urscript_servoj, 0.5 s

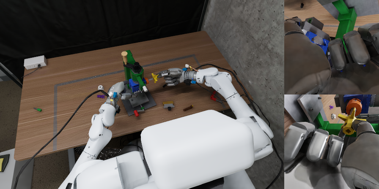R joints -56 -42 2 -110 42 -43 33, 504 -134 194, -13 99 -3, -58 -6 81, 18, tips -60 -150 230, -58 -178 232, -30 -144 134, -9 -147 131, 10 -154 122. L joints 64 38 24 -133 29 26 -16, 472 17 153, 10 -65 -75, 98 18 -3, 56, tips -67 136 225, -68 208 227, -30 153 127, -9 155 124, 10 161 115. Camera -82 119 993, 52 -14 -84, -27 -96 0
servoj([-0.9818, -0.7325, 0.0361, -1.9160, 0.7345, -0.7489, 0.5752]) # right
rq_move(206) # right
set_thumb([-0.060, -0.150, 0.230]) # right
set_index([-0.058, -0.178, 0.232]) # right
set_middle([-0.030, -0.144, 0.134]) # right
set_ring([-0.009, -0.147, 0.131]) # right
set_little([0.010, -0.154, 0.122]) # right
servoj([1.1154, 0.6684, 0.4134, -2.3150, 0.5090, 0.4484, -0.2837]) # left
rq_move(105) # left
set_thumb([-0.067, 0.136, 0.225]) # left
set_index([-0.068, 0.208, 0.227]) # left
set_middle([-0.030, 0.153, 0.127]) # left
set_ring([-0.009, 0.155, 0.124]) # left
set_little([0.010, 0.161, 0.115]) # left

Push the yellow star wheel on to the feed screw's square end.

servoj([-0.9839, -0.7151, 0.0230, -1.9464, 0.7345, -0.7653, 0.5439]) # right
rq_move(255) # right
set_index([-0.057, -0.178, 0.232]) # right
rq_move(220) # left
set_index([-0.069, 0.208, 0.227]) # left
